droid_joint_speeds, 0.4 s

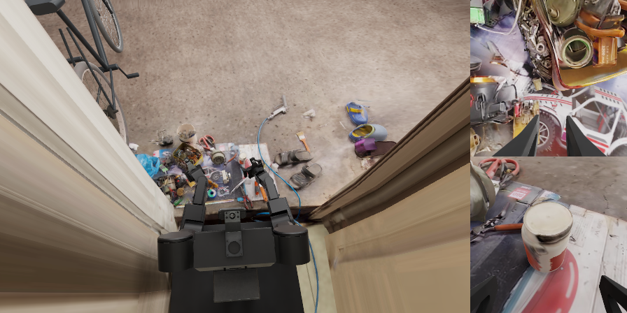R joints -24 7 12 -51 -5 23 9, 580 -117 52, 78 44 -44, 49 -87 0, 89. L joints 23 1 -11 71 2 42 -58, 526 227 85, 49 28 -82, 54 -84 4, 25. Camera -134 7 1438, 49 -3 -87, -5 -100 0

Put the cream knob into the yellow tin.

[0.00, 0.00, 0.00, 0.00, 0.00, 0.00, 0.00, 0.10, 0.00, -0.03, 0.04, -0.09, 0.13, -0.09, 0.14, 0.74]
